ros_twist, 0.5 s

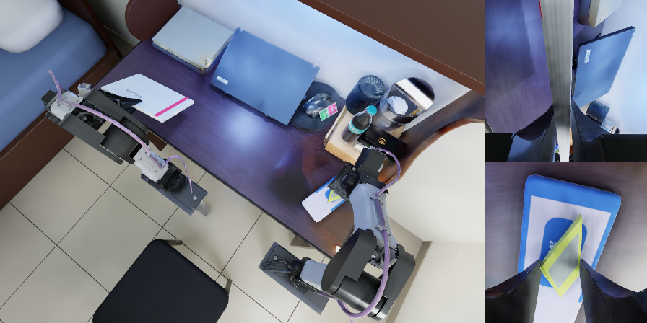R 303 -217 30, 35 -4 -94, -11 -99 1, 39. L 130 489 140, 84 9 -54, 54 8 84, 12. Camera -17 -47 853, 25 18 -95, 58 -81 0

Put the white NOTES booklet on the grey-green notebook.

right_twist: {linear: {x: 0.001, y: -0.001, z: -0.002}, angular: {x: 0.00, y: 0.00, z: 0.00}}
right_gripper: {position: 0.063}
left_twist: {linear: {x: 0.091, y: 0.040, z: 0.025}, angular: {x: 0.00, y: 0.01, z: -0.01}}
left_gripper: {position: 0.000}
